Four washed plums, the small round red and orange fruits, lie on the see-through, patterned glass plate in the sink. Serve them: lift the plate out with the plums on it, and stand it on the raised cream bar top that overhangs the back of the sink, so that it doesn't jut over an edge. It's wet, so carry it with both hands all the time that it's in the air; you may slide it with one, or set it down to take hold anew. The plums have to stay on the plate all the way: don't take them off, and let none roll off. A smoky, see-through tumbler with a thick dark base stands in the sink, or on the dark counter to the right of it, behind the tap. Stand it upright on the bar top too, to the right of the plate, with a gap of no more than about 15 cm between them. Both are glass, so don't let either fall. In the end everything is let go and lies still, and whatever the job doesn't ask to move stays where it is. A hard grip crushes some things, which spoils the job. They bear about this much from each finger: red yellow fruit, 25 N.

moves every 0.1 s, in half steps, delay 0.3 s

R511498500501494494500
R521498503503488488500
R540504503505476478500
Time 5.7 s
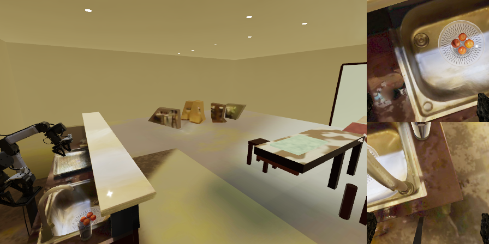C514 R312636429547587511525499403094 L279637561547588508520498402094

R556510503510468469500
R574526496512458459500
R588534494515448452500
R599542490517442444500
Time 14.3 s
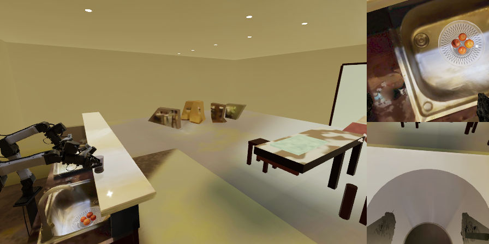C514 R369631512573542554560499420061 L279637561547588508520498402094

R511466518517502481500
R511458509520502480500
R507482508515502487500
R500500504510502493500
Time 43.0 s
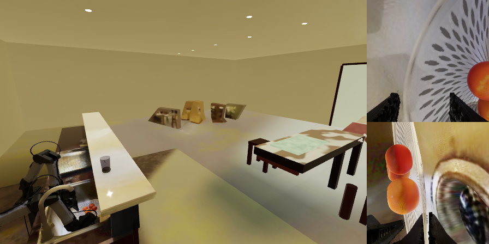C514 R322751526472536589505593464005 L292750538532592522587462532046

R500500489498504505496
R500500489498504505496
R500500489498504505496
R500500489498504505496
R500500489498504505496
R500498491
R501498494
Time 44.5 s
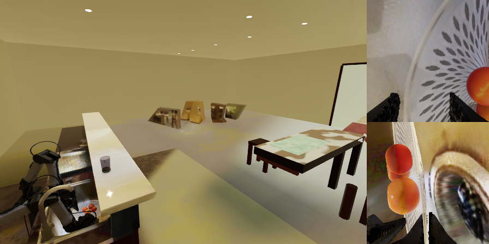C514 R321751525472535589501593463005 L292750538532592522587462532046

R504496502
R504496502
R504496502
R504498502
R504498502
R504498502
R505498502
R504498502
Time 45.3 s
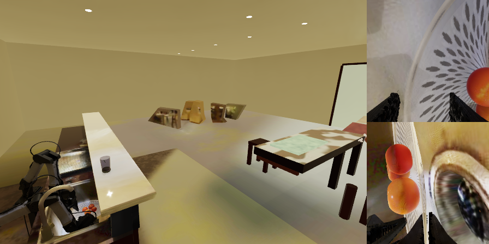C514 R321751525472536589500593463005 L292750538532592522587462532046

R504498502 L500502500500500500495
R504498502 L501504498500500500495
R504498502 L502506496501500498493
R504498502 L502510496501500498495
R504498502 L501512498501498498484
R504498502 L496514498502498501486
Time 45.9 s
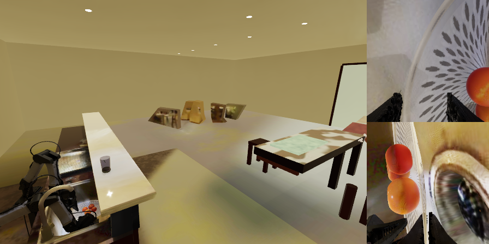C514 R321751525472536589500593463005 L292749538532592522587462532041

R505494504504498495496 L501514498500498500492
R501492507507496494496 L504512500
R501470513518490489496 L504512500
R502448521527486484496 L504510502
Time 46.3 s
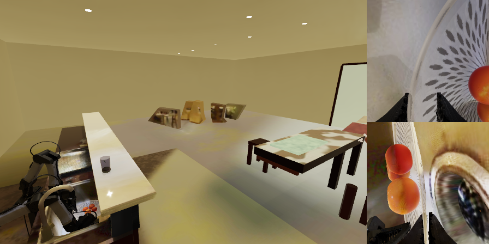C514 R321750525473536589499593462005 L292749537533592522587461531025

R499416530540478479496 L501508503503498499500
R498384539552470473496 L500504504
R494362543557468471496 L500496509504498495500
R492344547562464469496 L501488513505498494500
R487334549559464472496 L500476520507500490500
R482328549555462475496 L503462523509500489500
R480320550552464477496 L503450523511500485495
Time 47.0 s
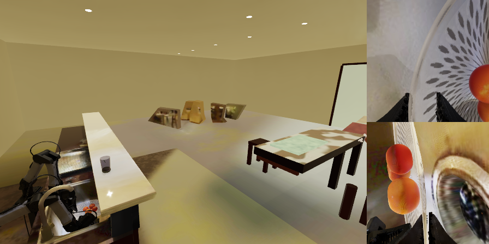C514 R322750525474536590500593463005 L293749537535591522586460531024

R478318549551464479496 L506442525511500481495
R476314544548464480496 L504436521513500477494
R474312543549464478496 L503434519513500475495
R473308540547464478496 L502430516514502473492
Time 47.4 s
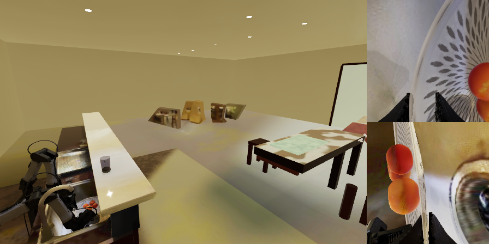C514 R322743527474534590503594466005 L293743539541588525583453530022

R475304537547464478496 L502426516515502472493
R475306535546468477496 L501420518518502471492
R477310536542470475496 L498416519520502470493
R478308538543476467496 L494420519519504473493
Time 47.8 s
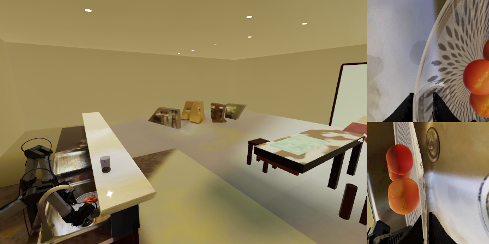C514 R323733530474533591504594466005 L293733541553580529575440528017

R483306543545480459496 L489422519517508477494
R479308541544486456496 L481430518515512482495
R478308543546490453496 L474434514512518488500
R474308539546496451496 L471438511509522489500
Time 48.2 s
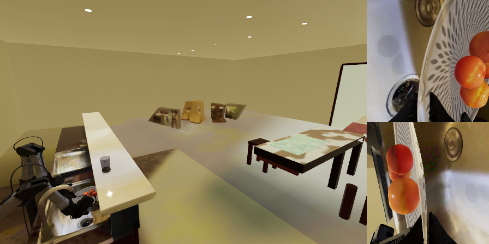C514 R322720531475534591503594466005 L293720543566568532565427522012

R469312534546502451496 L469440506508526493500
R463318527546506451496 L464444497505532494492
R459322523546510453496 L461448493505536494493
R453326521545512450496 L464438488504538491494
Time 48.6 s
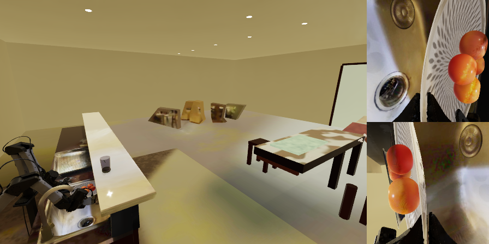C514 R318708532482535592502594465005 L289708546575558531557419514008

R454326519544514447496 L469426486503540488495
R451328515544516447496 L470418480507542485500
R450334513544516447496 L469412475506544483500
R446348504538518456496 L466410467508546482496
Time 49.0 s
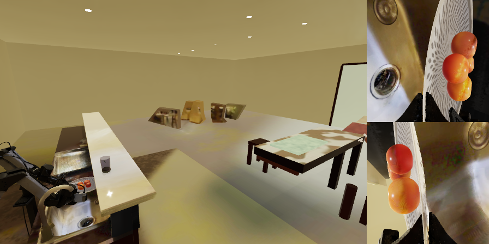C514 R309698529494536593495593464005 L283697547583551522551414506005

R444360499533518462496 L464404462509548480496
R444358497532518464496 L466396458510548478496
R444358497533518466496 L468390459513550475496
R452344500532518468496 L474384464513548475496
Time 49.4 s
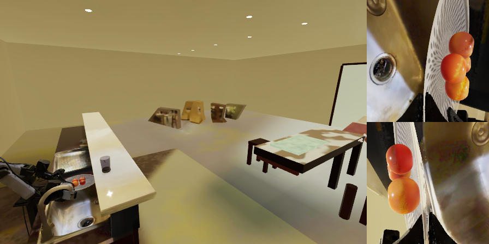C514 R299689525508537593492593464005 L275689546588546509546411500005

R456332504533518471496 L478382466511546476496
R464320508533516471496 L485372471512542474496
R468314508534514474496 L492368474511540476497
R473308512533512475496 L496364479509538475497
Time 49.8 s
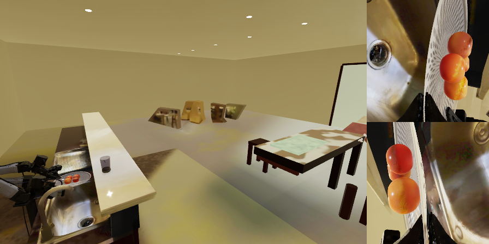C514 R290679520522536590490593465005 L269680544591542496542409495004

R476300515530510476496 L499360487506534476497
R480292524530508476496 L503350497504530476497
R483288528530506476496 L508342501504526476497
R491288535530504476496 L516340507504524476497
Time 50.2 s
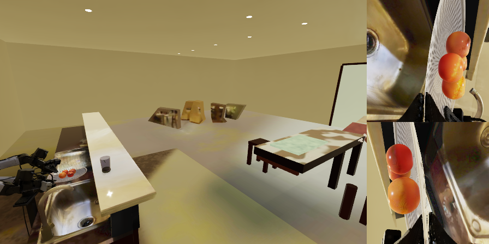C514 R284665517533535587487594467005 L267665543591539485538408491004

R498292539530502478496 L523342513502524477497
R512302551530496476496 L545352536506518476497
R523312565532490473496 L566366563513510477497
R547332585534486469496 L591398581512506479497
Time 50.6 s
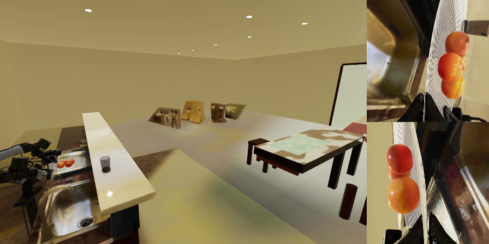C514 R283645518541534585487594469005 L268646546591536477534407488004

R561340598537484466496 L608416591514504478497
R575358606535482465496 L621432596514502480497
R582368610535480465496 L627438597514500480497
R583376608535480467496 L627446597514500480497
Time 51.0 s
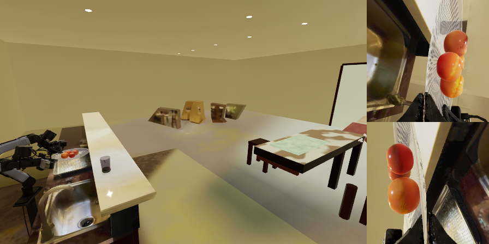C514 R291631524546532583487595471005 L277632553590532471529405486004

R581382607533480466496 L626448594515500481497
R579388606531480466496 L623452593517500481497
R578394603530480467496 L620458589518502480497
R577400603531480466496 L615468585516502483497
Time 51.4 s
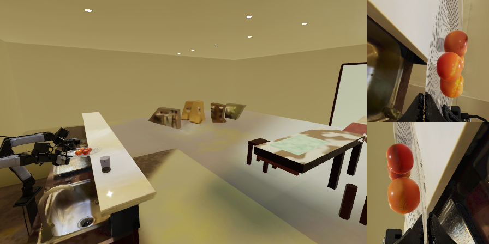C514 R308632536548534581485594469005 L296633565589533468530406486004

R577404601531482466496 L612478583515502487497
R570404597531482466496 L605482578517502488497
R565404593530482463496 L598486575517502488497
R548392583537482457496 L582488566520502485497
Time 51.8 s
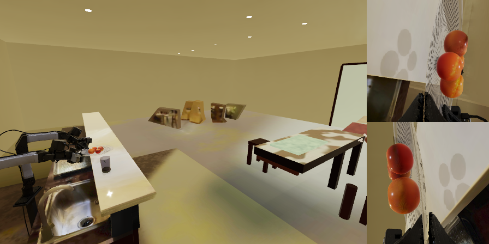C514 R325634547550535580483594469005 L313635577588534466531406486004

R534380575541484453496 L570488560523500484497
R514396561538482456496 L547502546522500486497
R503408556535482457496 L535512535520498489497
R496426549529482460496 L523518528517498492497
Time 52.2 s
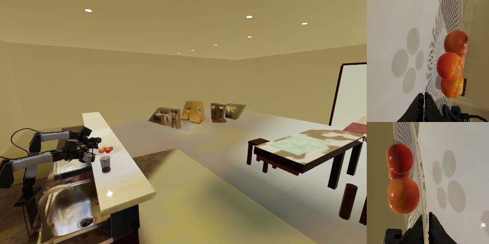C514 R338638556551535579482594470005 L326638586587535464531406485004

R494444548525482465496 L519524526515496496497
R493478545516482474496 L516536527511496500497
R494508541507484484496 L515544524509494504497
R497518540506484487496 L513538525506494505497
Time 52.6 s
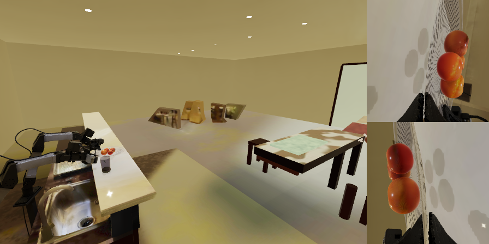C514 R340641558551536579481593470005 L328642588586536464533407485004

R497526536504486491496 L511534525506494505497
R499524532504486491496 L511524525505494502497
R499530532504488495496 L510524522505494502497
R499530532504488495496 L511522520505494502497
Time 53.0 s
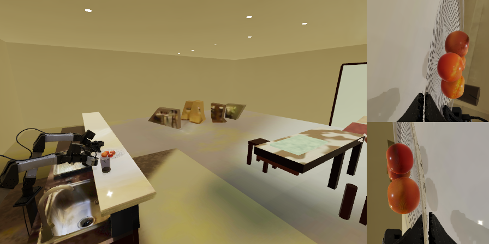C514 R340646558549539578478592468005 L328647588585539464536408486004

R499530532504488495496 L511522520505494502497
R499530532504488495496 L511522520505494502497
R499530532504488495496 L510524522505494502497
R499528530502488495496 L511522520505494502497
R497526527502490495496 L509522515
R491522520499492497496 L505520509
R487518514496492498496 L500518504498498505497
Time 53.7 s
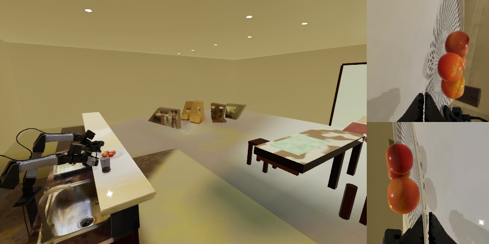C514 R341647559549537579479593469005 L329647589585539466536408485004

R487518514496492498496 L500518504498498505497
R488518512496492498496 L501518503498498505497
R487522509493492501516 L499520502498498510517
R485526509489494504516 L497522503499498513517
R485520500488496508513 L488514501499500513513
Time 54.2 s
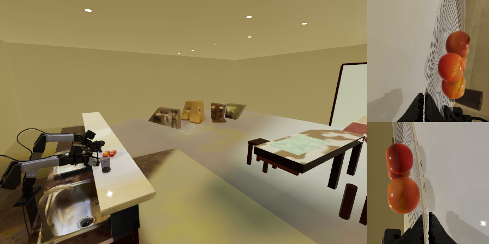C514 R342647561549535580481594470005 L330648590586539467535408483004

R499510482486504511500 L481508494498504514500
R506502468489510510507 L471494491495506511508
R507492459491512509507 L461482489494508508508
R502488446493514510506 L449476490490508507506
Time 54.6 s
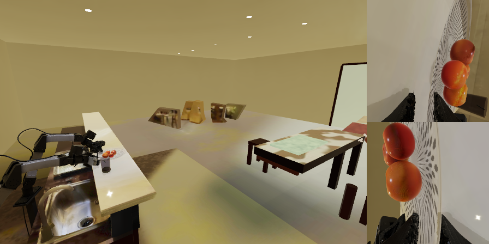C514 R338648564543535583486594468020 L330649592586542471538409482019

R495484434493514510500 L440472493489508506500
R486482415487514514509 L431466493487508505509
R484480405484516517508 L427456491485510504508
R483468398484516517519 L422442489484510502520
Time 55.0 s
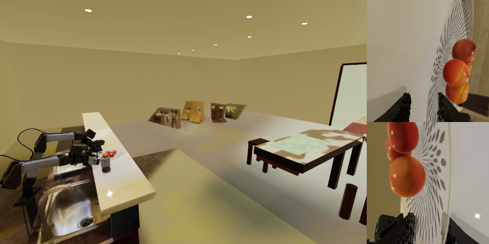C514 R337647564541534584488594468027 L327648594584546472541411480027

R480456394486518516516 L420430488485510500516
R482446393487518514529 L430420486485512495529
R490438397491520511521 L438416481486514492521
R497432404495522506529 L450418475488514488529
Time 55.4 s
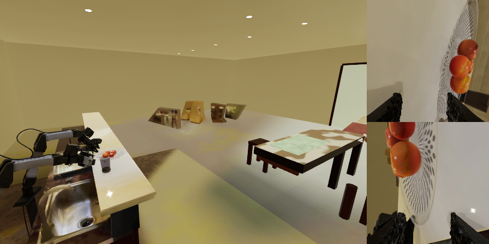C514 R330645558538538584486592465046 L318646599582550473546413482046

R503424411498522504519 L456420471488514488519
R511410428506522496514 L471426467490512484515
R520398441512522492506 L486432467490512482506
R522406446512522492500 L490444463488512483500
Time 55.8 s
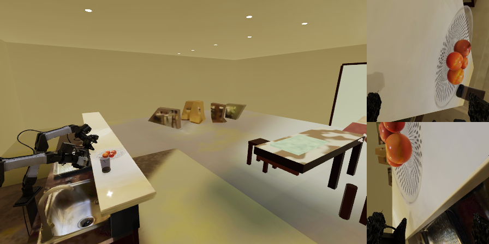C514 R325644550536545582481589459084 L310639603581552474549415482084

R523416449511522494500 L493444462490512482500
R525418450511522494500 L495446463490512482500
R525418450511522494500 L494448464490512482500
R525418450511522494500 L494448464490512482500
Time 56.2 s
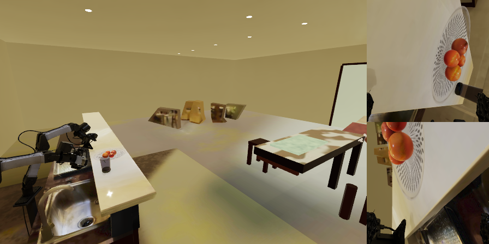C514 R324642548536545582481589459094 L309637604581553475550415482093

R525418450511522494500 L494448464490512482500
R521422453511520494500 L495450467490512482500
R514436465509516495500 L497458472492510483500
R507460479503512497500 L496466479493508486500
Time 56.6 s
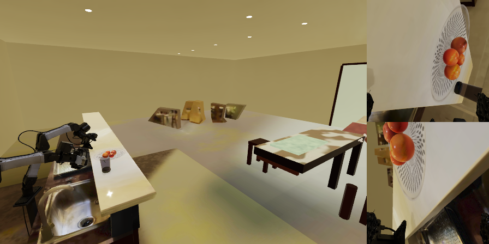C514 R325641547537545582481589460094 L308636603581552474549415482093

R506488492500508500500 L498476484496504489500
R504504500 L499480488499502493500
R503502503 L498486490
R502498505 L498488495
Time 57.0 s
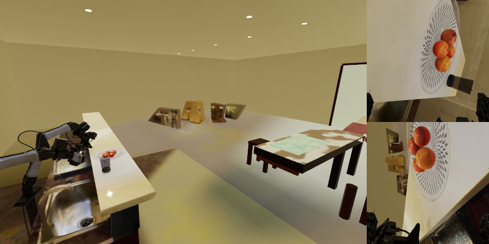C514 R327631542543540581481592465094 L308633601583547469544412483093

R499498506 L497492497
R499500506
R499506506
R499506506 L503504503
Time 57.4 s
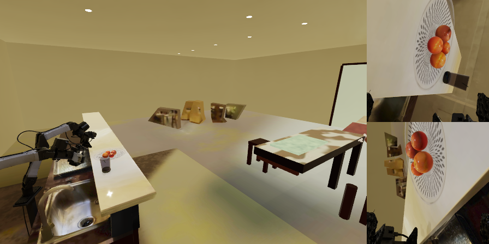C514 R327631541545541580479591465094 L308631599583545468542411484093

R502506505 L503504503
R502508505 L501502503
R503508503
R500508504
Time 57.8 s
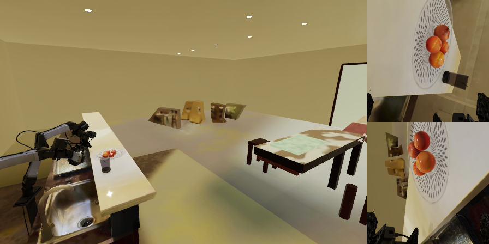C514 R328631541545540580480592465094 L308630599584545468541410483093

R502508505
R500508504
R501508503
R501504503
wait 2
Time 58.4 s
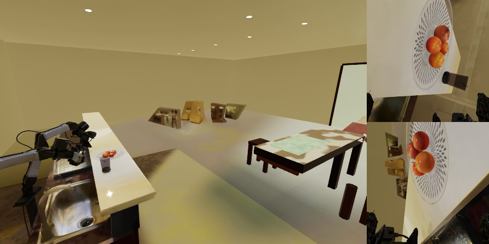C514 R328631541545540580479591465094 L308630599584545468541410484093

hold
hold
hold
hold
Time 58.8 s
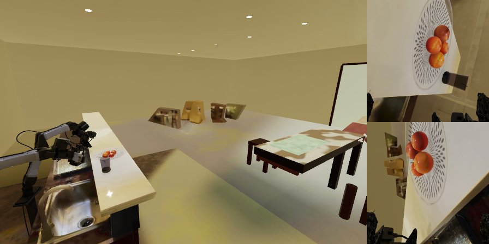C514 R328632542545541580479591465094 L308630599584545468541410484093

hold
hold
hold
hold
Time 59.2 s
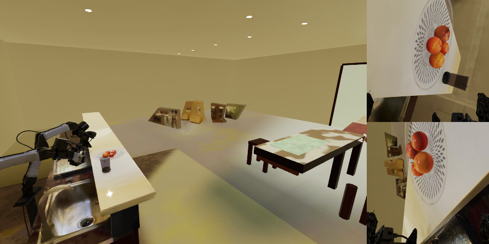C514 R328632542545541580479591465094 L308630599584545468542411483093

hold
hold
hold
hold
